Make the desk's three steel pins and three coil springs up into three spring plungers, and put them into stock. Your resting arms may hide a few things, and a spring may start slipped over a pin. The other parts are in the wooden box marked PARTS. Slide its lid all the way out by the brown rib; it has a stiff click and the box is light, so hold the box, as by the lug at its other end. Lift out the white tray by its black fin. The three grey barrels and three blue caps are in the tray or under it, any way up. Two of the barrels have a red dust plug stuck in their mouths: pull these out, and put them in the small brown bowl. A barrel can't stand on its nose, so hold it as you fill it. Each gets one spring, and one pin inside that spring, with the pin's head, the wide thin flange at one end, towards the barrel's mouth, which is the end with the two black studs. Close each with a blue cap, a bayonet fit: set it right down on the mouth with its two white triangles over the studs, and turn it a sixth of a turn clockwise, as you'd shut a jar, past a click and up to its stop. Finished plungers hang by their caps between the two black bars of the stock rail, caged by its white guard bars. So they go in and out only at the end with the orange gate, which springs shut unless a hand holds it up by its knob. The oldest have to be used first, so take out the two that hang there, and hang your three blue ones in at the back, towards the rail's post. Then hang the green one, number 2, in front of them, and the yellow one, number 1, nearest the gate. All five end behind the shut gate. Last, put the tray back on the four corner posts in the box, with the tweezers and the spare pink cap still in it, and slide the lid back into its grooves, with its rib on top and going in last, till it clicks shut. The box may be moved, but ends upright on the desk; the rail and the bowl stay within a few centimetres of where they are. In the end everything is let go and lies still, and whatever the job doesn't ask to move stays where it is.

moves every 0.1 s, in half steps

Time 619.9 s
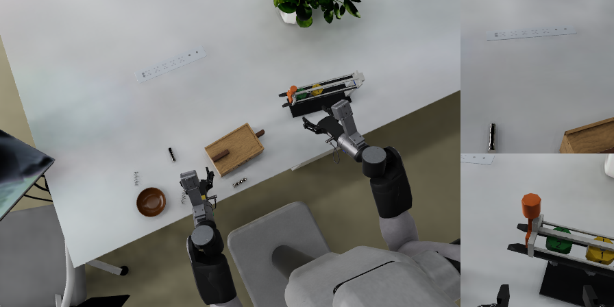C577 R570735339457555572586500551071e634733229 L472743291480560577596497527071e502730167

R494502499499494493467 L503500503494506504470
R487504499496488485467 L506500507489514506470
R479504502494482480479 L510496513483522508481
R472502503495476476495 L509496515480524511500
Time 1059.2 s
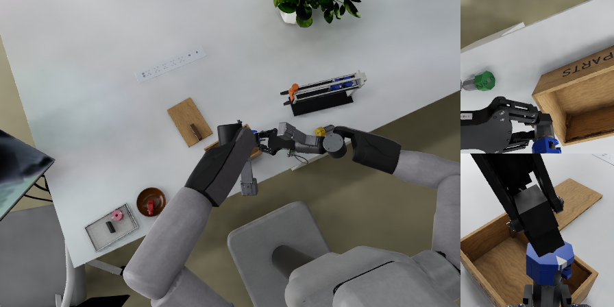C577 R523750320416549521526503597025e653701278 L520728318525591533404529494047e469637231

R533512524500534489490 L512502516496466485500
R531512523501534492490e506522476 L515502515494468484500
R531512523501536492490e503528473 L517500516493470482500
R529512519502536496490 L516498518493468482500e496522505
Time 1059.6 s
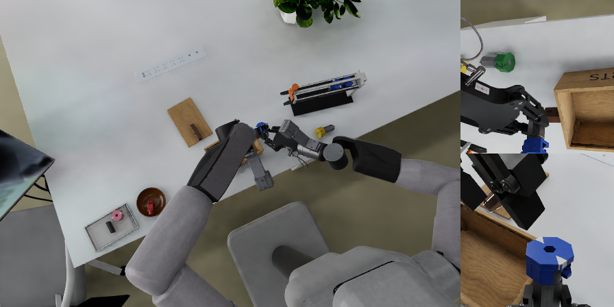C577 R530752326427554542549498587025e654704274 L522728321528589535412538473047e469639232

R527512519504534500490 L513500519494468484500
R528514521506536501490 L516500518493468482500
R528512521507536503490 L514498517493468482500
R526512520509534504490 L516498518493468482500
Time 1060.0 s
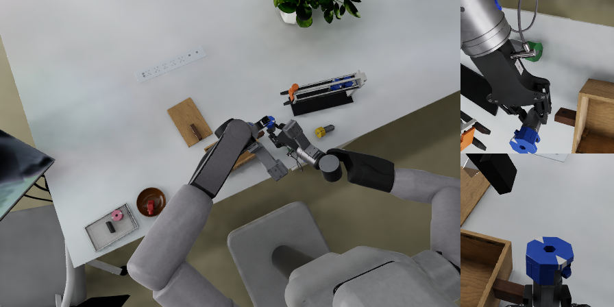C577 R536754332441551563571494571025e653710269 L525728325530587538427547450047e469642233

R530514522510532507490 L517500516493470482500
R529514524511532509490 L517500516494470480500
R532516525513532510490 L517500516492470479500
R529516524515532511490e472540464 L516500518491470481500
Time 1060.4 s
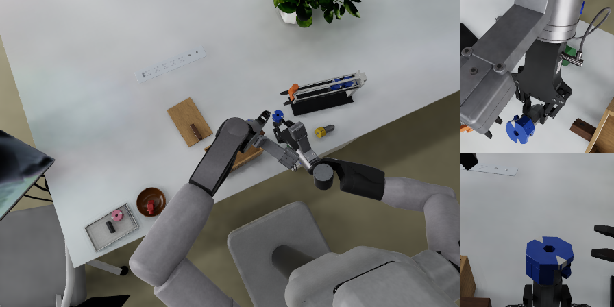C577 R544755339458538582588493548025e648717264 L528728329534585541451553431047e469646234

R531520523515530511490e471538463 L516498518491470481500
R530520522516528514490 L519498517490470478500
R533518524519528515490 L516500518490470478500e498530505
R531518525521526516490 L516500518491470481500
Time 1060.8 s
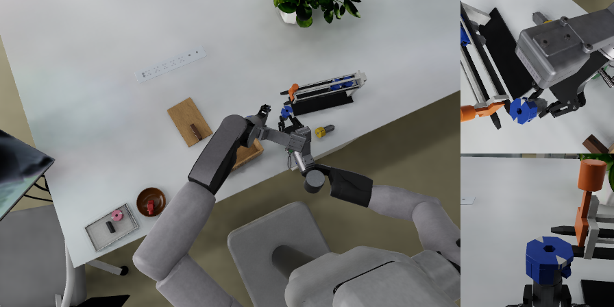C577 R550757345473521594596499528025e643723258 L531728333537582544477553419047e469651235

R517518512509514509490 L519500515490470478500
R504512500 L519498517490472478500
L518498519490472478500
L517496521490470478500
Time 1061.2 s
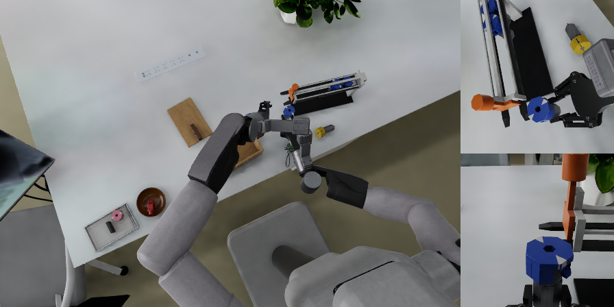C577 R552759346476518595597500524025e640725257 L534728336539580546504548412047e469656237

L518498519490470478500
L518498519490472478500
L519498517491472476500
L518496519489472475500
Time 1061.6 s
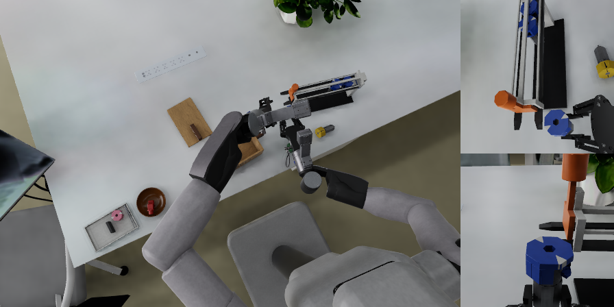C577 R552759346476518595597500524025e640725257 L537727340542577548531538413047e470661238

L518498519488474477500
L517498521488472477500e510540507
L518498519489472475500e510542507
L520498518487472475500
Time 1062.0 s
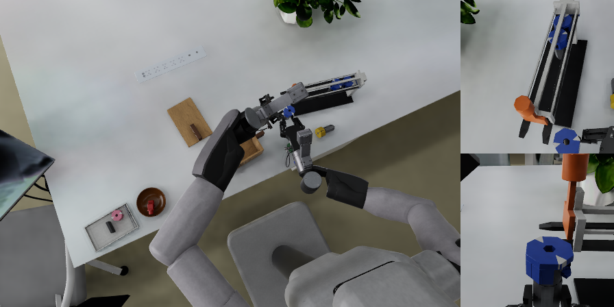C577 R552759346476518595597500524025e640725257 L539727344544574551554523419047e472667239

L517498516488476477500
L517498516491480481500
L512500512491484485500
L512498512491484485500
